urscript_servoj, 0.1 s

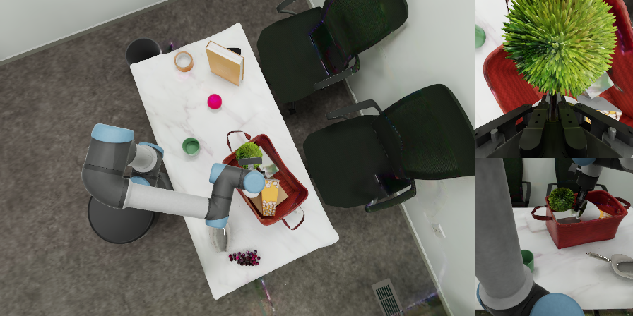R joints -218 -89 112 -110 -81 -107, 461 -139 187, 4 16 -99, 94 -35 -2, 6. Camera 383 -184 1508, 5 10 -99, 90 -43 0
servoj([-3.7992, -1.5485, 1.9634, -1.9143, -1.4160, -1.8710])
rq_move(236)

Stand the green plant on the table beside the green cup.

servoj([-3.7578, -1.5848, 1.8017, -1.5795, -1.3875, -2.0108])
rq_move(254)
